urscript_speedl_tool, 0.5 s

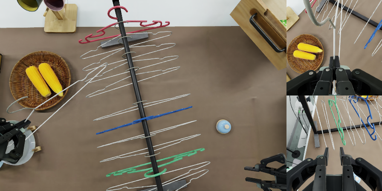R 312 570 -141, -75 66 1, -2 -4 100, 28. L -294 450 1, 17 89 43, 73 18 -66, 3. Camera 874, 0 99 16, 100 0 0

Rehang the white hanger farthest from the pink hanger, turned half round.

speedl(in_tool([-0.120, -0.027, 0.119, 0.23, 0.06, -0.15]), a=5) # right
rq_move(173) # right
speedl(in_tool([-0.020, -0.009, 0.159, -0.27, 0.09, 0.55]), a=5) # left
rq_move(254) # left
